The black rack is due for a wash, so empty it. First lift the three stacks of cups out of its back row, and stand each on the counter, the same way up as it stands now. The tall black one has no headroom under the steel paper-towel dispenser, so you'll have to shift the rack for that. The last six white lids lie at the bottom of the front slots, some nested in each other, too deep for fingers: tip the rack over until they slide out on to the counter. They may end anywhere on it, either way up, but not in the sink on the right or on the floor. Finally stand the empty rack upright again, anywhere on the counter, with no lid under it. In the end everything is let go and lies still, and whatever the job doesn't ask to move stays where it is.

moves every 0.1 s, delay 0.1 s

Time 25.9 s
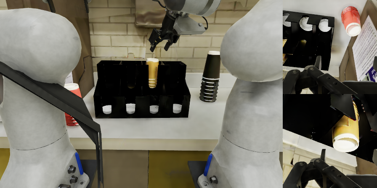C520 R519520445468583546418500443080e582426316 L451489382498592540401503487088e407483260

L489489503502497504500
L489489503502497504500
L489489503502497504500
L489489503502497504500
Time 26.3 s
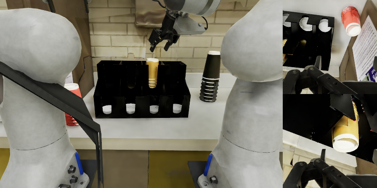C520 R519520445468583546418500443080e582426316 L450489382497591540401502487088e407483260

L491490503502497503500
L495493502501498502500
L498497502
hold
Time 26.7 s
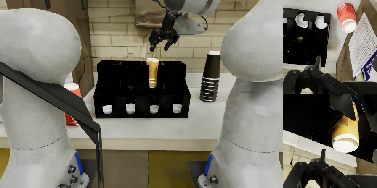C520 R519520445468583546418500443080e582426317 L448486382495591542401501486088e407483260

hold
hold
hold
hold
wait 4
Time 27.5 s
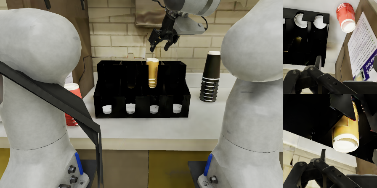C520 R519520445468583546418500443080e582426317 L447486383494591542401500485088e407482260

hold
hold
hold
hold
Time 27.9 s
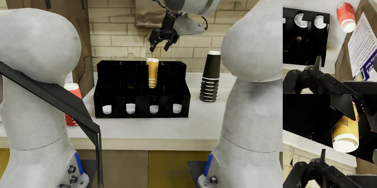C520 R519520445468583546418500443080e582426317 L448486383494591541401500485088e407482260

hold
R495509506500498500495
R490519512500496500495
R486528518501495500500
R484533524502496500500
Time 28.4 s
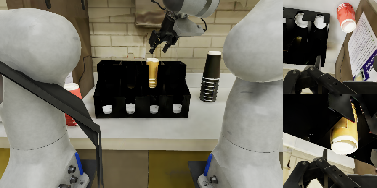C520 R517523445466583543420498440075e581425322 L448486383494591541401500485088e407482260

R486532524502498499500
R488528523503500498500
R491520520503501498500
R494514517503501499500
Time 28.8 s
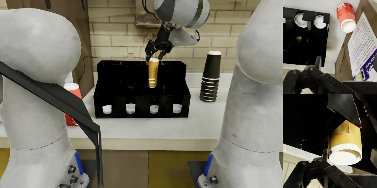C520 R514532449464584542421497438075e577424332 L448486383493591542401500485088e407482260

R497508512503501499500
R500503509503501500500
R501500507503501500460
R501498505503501500460
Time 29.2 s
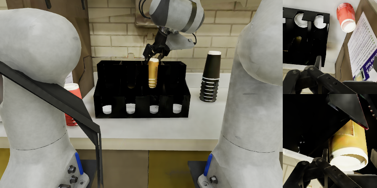C520 R512535452465584542421498438073e574424337 L448486383493591542401500485088e407482260

R500498505503501500460
R500498504503501500460
R500499503503501500460
R500499503503501500460
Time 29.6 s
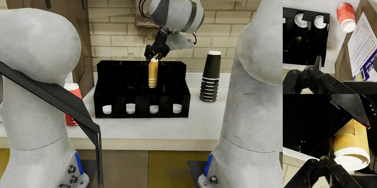C520 R512535452465584542421498438056e574424337 L448486383493591542401500485088e407482260

R501492500503501500460
R502484497503501500490
R502470494503501500490
R503459491
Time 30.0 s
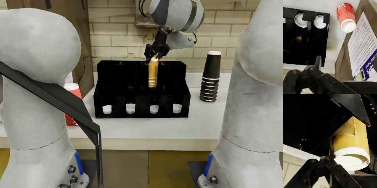C520 R513533453466584543421500438056e574424334 L448486383493591542401500485088e407482260

R503445491
R503436493
R504430494
R504429495
